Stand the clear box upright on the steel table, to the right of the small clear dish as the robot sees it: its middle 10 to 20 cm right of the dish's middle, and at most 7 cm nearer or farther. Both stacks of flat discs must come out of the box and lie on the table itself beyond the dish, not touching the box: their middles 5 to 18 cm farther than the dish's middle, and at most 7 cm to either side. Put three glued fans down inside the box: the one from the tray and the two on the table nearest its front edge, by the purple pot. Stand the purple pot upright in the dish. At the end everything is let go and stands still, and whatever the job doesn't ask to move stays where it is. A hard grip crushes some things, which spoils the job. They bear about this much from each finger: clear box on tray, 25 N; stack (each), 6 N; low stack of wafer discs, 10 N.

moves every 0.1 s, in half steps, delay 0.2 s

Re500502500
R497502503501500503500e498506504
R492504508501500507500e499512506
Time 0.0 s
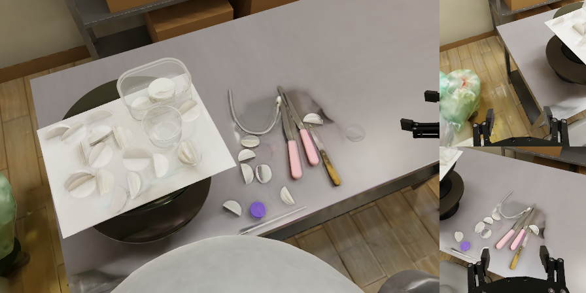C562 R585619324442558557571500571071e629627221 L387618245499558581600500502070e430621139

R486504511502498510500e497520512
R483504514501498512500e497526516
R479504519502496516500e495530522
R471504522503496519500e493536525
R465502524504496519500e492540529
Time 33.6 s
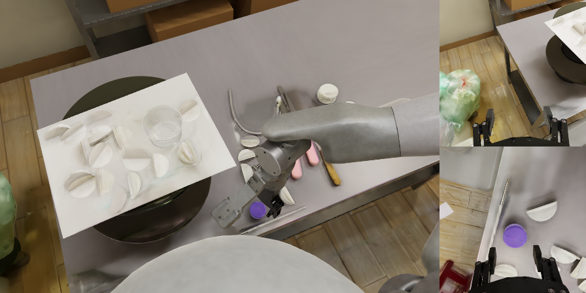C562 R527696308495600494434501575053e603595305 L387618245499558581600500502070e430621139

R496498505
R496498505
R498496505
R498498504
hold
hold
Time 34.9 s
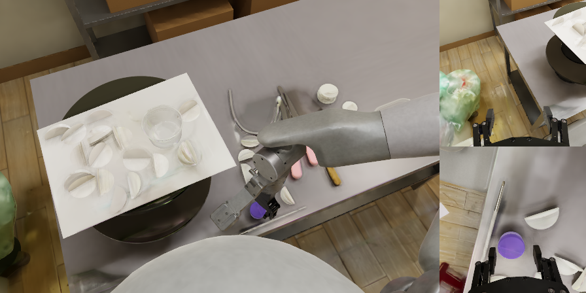C562 R527704309494600495433500574053e600598307 L387618245499558581600500502070e430621139

R502506496501500498495
R503504497500500500490
R503502497498500499490
R502502496498500499490
R501502498500500500490
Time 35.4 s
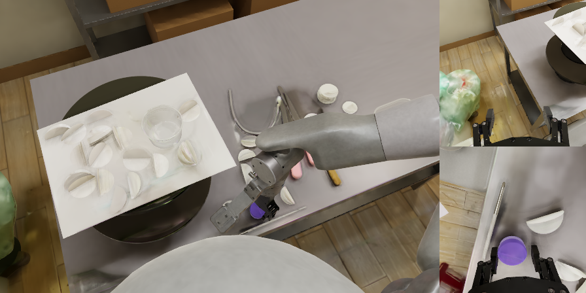C562 R527706309495600495433500575045e599599307 L387618245499558581600500502070e430621139

R501500498500500500490
R501500498500500500495
R501500498500500500495
R500500500500500500495
R502500501500500500505
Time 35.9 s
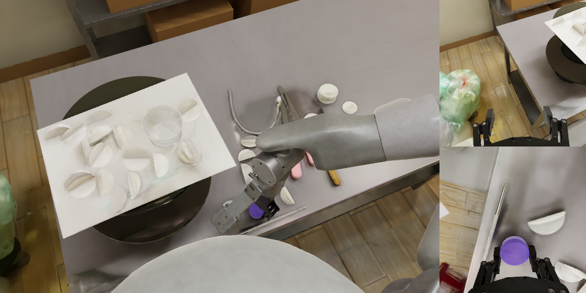C562 R527706309495600495433500574040e600598307 L387618245499558581600500502070e430621139

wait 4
R500478500
R500456500
R516434518504500502500
R531424533506498501500
R562438562510496502500
R586456582512494503500
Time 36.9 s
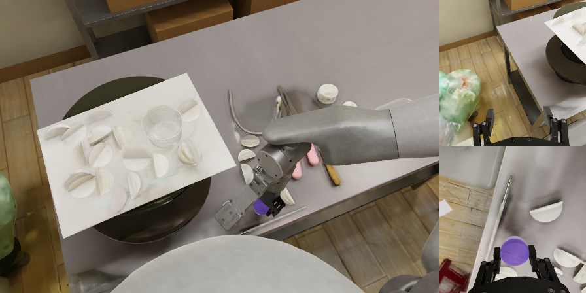C562 R530697310496600495432501574040e604596303 L387618245499558581600500502070e430621139

R603468587513498501500
R605472590514498502500e573542423
R605482588512498503500e560548428
R609496585510500502500
R610506584500498500500
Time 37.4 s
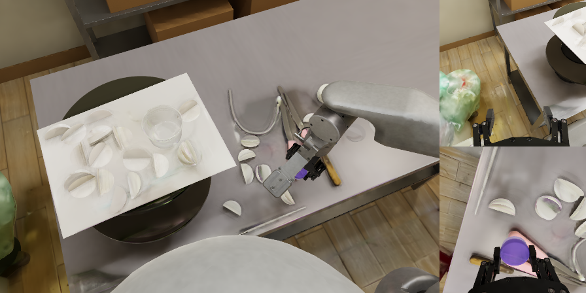C562 R556688332496600506427493568040e621598287 L387618245499558581600500502070e430621139

R609510585491496500500
R609516585487496499500
R609524585487496499500
R594524574490496498500
R584524563490496498500e460502550
